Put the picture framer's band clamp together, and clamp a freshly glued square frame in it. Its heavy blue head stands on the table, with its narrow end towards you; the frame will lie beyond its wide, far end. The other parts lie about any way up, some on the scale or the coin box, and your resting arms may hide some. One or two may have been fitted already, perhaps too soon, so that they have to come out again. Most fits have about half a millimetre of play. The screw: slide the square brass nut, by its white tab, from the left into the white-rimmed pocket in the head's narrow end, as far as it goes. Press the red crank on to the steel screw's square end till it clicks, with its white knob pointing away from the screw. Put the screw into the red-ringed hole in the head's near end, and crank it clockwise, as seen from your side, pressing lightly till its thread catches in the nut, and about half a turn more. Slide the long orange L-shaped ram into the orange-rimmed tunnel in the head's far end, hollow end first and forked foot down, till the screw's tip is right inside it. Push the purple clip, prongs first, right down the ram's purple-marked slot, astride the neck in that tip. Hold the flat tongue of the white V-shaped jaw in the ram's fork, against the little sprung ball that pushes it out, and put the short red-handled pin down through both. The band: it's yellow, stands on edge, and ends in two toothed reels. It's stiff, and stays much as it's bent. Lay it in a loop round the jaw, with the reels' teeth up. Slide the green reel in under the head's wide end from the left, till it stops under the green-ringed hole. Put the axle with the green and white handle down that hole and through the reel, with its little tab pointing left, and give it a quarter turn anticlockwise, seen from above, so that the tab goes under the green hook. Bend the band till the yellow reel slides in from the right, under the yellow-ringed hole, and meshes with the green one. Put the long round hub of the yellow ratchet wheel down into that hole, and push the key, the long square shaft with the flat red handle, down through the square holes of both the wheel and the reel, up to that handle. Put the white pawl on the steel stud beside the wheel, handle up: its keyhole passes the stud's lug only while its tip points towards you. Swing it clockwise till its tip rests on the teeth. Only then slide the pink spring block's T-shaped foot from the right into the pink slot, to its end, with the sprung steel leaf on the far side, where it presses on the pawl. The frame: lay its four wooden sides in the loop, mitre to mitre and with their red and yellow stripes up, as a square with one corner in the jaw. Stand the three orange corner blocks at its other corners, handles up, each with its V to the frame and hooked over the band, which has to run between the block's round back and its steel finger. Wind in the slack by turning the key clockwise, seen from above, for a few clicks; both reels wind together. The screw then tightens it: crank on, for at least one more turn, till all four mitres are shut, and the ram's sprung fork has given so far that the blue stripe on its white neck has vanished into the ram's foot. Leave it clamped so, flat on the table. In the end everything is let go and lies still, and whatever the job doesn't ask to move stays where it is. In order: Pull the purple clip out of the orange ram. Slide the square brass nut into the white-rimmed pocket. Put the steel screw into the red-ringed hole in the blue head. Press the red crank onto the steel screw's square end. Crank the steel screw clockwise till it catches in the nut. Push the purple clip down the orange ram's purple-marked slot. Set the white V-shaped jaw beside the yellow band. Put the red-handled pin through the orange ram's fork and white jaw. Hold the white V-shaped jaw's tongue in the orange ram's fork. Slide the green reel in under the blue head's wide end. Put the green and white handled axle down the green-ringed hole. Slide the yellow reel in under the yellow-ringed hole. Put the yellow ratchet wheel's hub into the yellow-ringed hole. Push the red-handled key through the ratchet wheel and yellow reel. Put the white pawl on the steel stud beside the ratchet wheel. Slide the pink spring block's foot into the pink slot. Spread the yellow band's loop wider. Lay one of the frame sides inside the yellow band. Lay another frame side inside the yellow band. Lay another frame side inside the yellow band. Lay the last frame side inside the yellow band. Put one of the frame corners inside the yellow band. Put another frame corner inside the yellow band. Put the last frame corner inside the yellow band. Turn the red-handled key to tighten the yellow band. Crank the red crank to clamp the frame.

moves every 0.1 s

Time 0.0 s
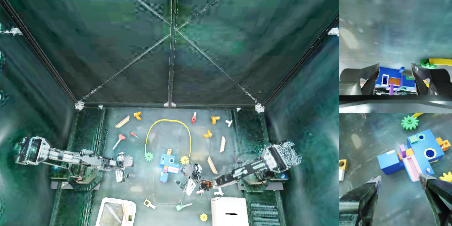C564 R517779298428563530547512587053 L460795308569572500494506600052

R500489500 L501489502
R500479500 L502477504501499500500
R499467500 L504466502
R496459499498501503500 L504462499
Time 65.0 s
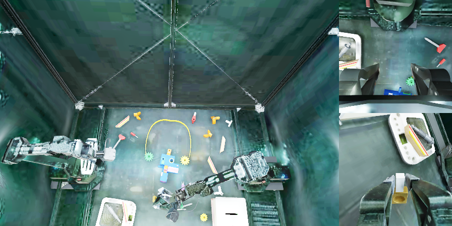C564 R487788263421555472439434543012 L423743308508600501500499600052

R508498500480506503490
R508499499480505503490
R508499500480505503490
R508498498480504502490
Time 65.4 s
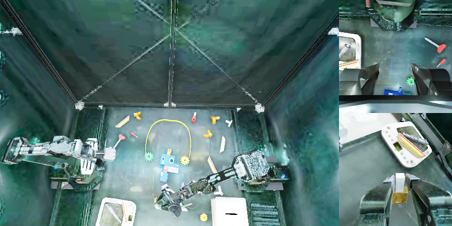C564 R489785262416542465446445563012 L423743308508600501500499600052

R508500498479504501490
R508501497479503501490
R508504498480503501490
R507507497480502500490
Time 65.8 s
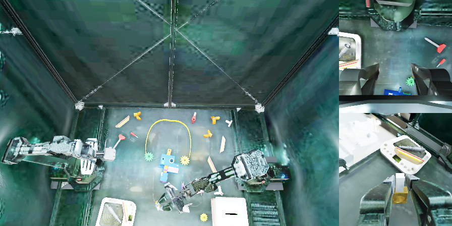C564 R491780261413526458451465580012 L423743308508600501500499600052

R507513497480502498490
R507516497480501498490
R506519497480501498490
R506523498486500497490
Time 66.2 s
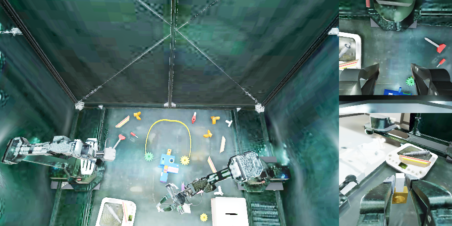C564 R492781259412513454452486587012 L423743308508600501500499600052

R505524500493500497490
R505525502497500497490
R505524502498500497490
R504524502498501497490
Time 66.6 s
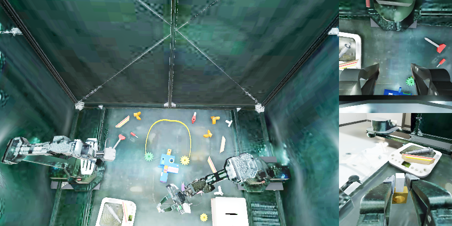C564 R492784259412510453452491587012 L423743308508600501500499600052

R504525502498501497490
R504521501499500497490
R504518501500500497490
R504515501500500497490
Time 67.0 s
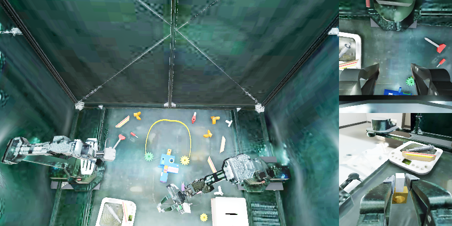C564 R492786259412509453452493588012 L423743308508600501500499600052

R504515501500500497490
R503514501501500497490
R503515501501500497490
R503515501501500497490
R503515501501500497490
R503514501501500497490
R503514501501500497490
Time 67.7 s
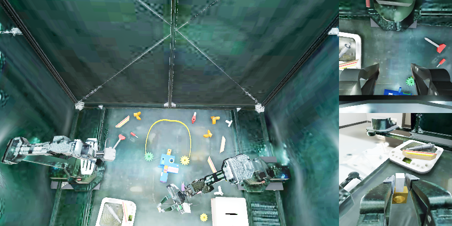C564 R492787259412510453452493588012 L423743308508600501500499600052

R503511501
R503510501
R503510501
R503510501
R503510501
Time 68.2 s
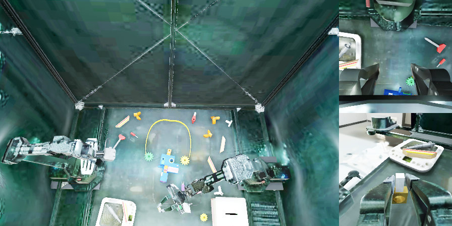C564 R493788259412511453452493588012 L423743308508600501500499600052

R502507501
R502505501
R501503501
R501502501
R501502501
R501502501
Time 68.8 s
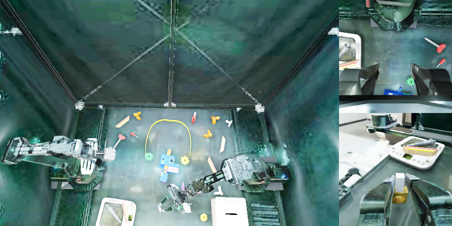C564 R493789259413512453452494587012 L423743308508600501500499600052

hold
hold
R500505500
R500508499
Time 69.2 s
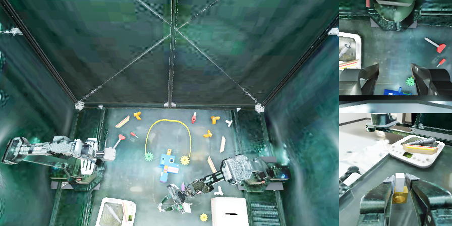C564 R493790259413512453452494588012 L423743308508600501500499600052

R500508499
R499504499
R498503499
R498504499
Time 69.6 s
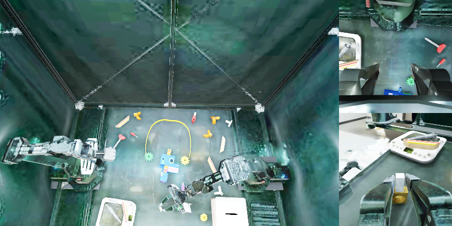C564 R494794259413513453452494588012 L423743308508600501500499600052

R497505499
R497504499
R497502499
R497501499
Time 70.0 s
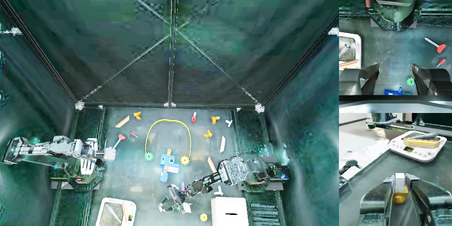C564 R494795259413512453452494588012 L423743308508600501500499600052

R498501499
R498501499
R498501499
R498501499
R498501499
R498501499
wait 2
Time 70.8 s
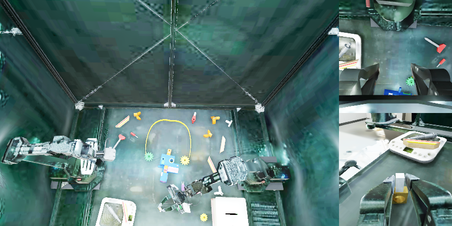C564 R493795259412512453452494588012 L423743308508600501500499600052

hold
R500501500500500500523
R501501500500500500523
R500500500500500500517
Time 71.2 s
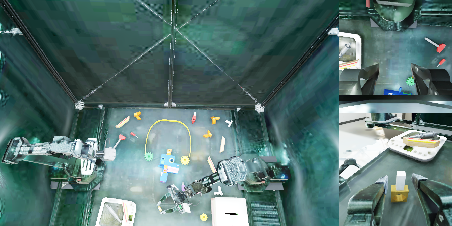C564 R493796259412512453452494588032 L423743308508600501500499600052

R500498500
R500497499
R500497499
R500497499
R500497500
R500497500
R500497499
R500497499
R500497499
R500497499
R500497499
R500497500
R500497499
R500497500
R500497500
R500497499
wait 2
R500497500
R504487503 L510503494496496499500
R509478504 L521505487493491499500
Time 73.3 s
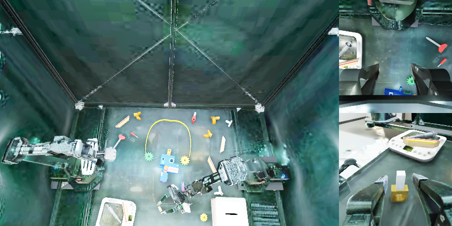C564 R494794259413513453452493588033 L424743307508600499497501600052

R509472500499499497500 L530508481490486499495
R505471495498498493500 L533509478489484500495
R503481494498498494500 L523505485492489499500
R500483489499498491506 L523505484492489499500
